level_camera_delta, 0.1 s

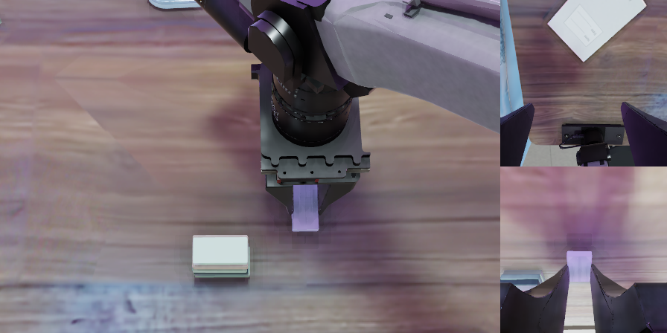R 54 678 219, 2 100 -1, 100 -2 2, 20. L -385 401 277, -1 89 45, 100 0 3, 87. Camera 708, 1 94 34, 100 -1 0

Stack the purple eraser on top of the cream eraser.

R488473504504473504490 L500500500500500500500
